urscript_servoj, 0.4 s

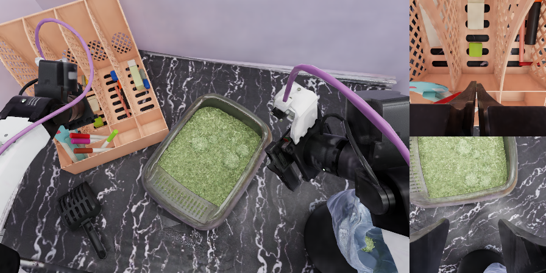R joints 17 104 115 -65 -26 -29, 390 -124 285, 38 57 -73, 82 -57 -1, 70. L joints 3 113 94 -43 -15 -24, 460 360 121, 44 27 -85, 52 -86 0, 0. Camera 229 2 775, 33 5 -94, 15 -99 0
servoj([0.2914, 1.8152, 2.0053, -1.1275, -0.4552, -0.5047]) # right
rq_move(53) # right
servoj([0.0570, 1.9692, 1.6483, -0.7541, -0.2533, -0.4227]) # left
rq_move(255) # left

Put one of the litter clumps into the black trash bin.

servoj([0.3435, 1.8934, 1.8552, -0.8804, -0.4878, -0.5146]) # right
rq_move(82) # right
